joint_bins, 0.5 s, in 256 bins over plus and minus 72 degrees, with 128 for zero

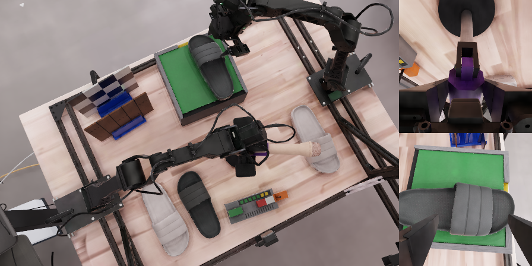R joints -44 102 100 -62 -22 -38, 246 -109 247, 0 55 -84, 100 -1 0, 79. L joints -7 126 108 -44 9 16, -91 -73 132, -21 -45 -87, 90 -43 0, 43. Camera -164 170 1386, 16 -9 -98, -45 -89 1

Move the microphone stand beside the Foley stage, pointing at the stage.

128 128 128 128 128 128 254 128 120 129 118 127 127 79
